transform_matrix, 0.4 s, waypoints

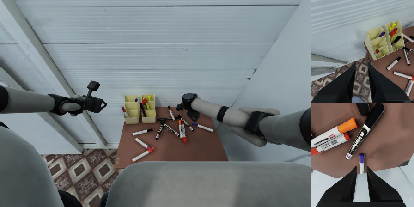R 512 -191 61, -12 -26 -96, 91 -41 0, 25. L 508 347 203, 66 -25 -71, -35 -94 0, 29. Base. Camera 63 58 665, 70 0 -72, 0 -100 0
right matrix: 0.394 0.911 -0.121 0.512 0.873 -0.412 -0.261 -0.191 -0.288 -0.003 -0.958 0.061; gripper: 0.025
left matrix: 0.660 -0.352 0.663 0.508 -0.250 -0.936 -0.249 0.347 0.708 -0.001 -0.706 0.203; gripper: 0.029
base: 0.000 0.000 0.000

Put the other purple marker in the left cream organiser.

right matrix: 0.386 0.912 -0.142 0.513 0.857 -0.411 -0.310 -0.186 -0.341 -0.002 -0.940 0.050
left matrix: 0.662 -0.356 0.660 0.508 -0.249 -0.935 -0.254 0.347 0.707 0.004 -0.708 0.203; gripper: 0.030
base: 0.000 0.000 -0.001
